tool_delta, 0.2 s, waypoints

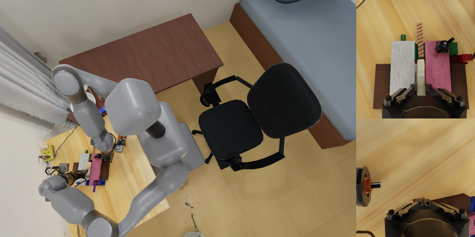R -439 1177 89, -18 95 -26, -6 -27 -96, 0. L -577 1136 21, 0 96 26, 100 0 0, 14. Camera 1188, 0 95 31, 100 0 0

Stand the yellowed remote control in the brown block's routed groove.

R500500500500500500500 L499500501500500500486
